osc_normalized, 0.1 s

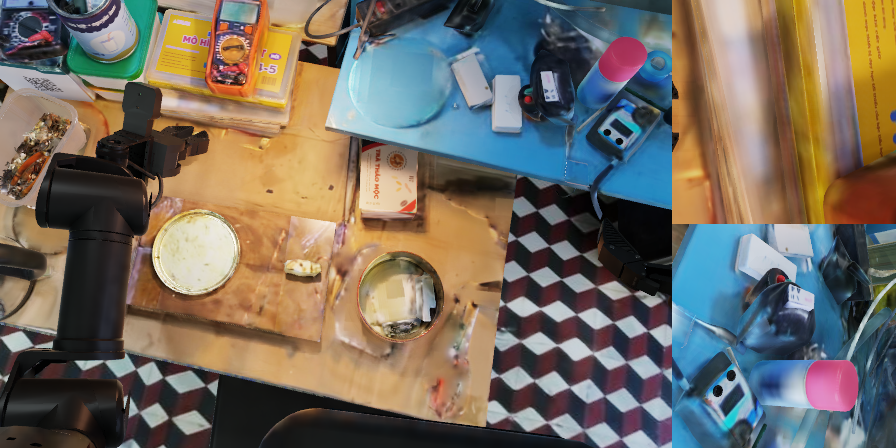R 371 -326 287, 77 26 -59, 31 -95 -3, 108. L 512 339 28, 55 -13 -82, -23 -97 -1, 19. Camera 157 38 931, 23 3 -97, 11 -99 0

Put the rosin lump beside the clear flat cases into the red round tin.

[0.000, 0.000, 0.000, 0.000, 0.000, 0.000, -1.00, -0.026, -0.043, 0.074, 0.000, 0.000, 0.000, 1.00]
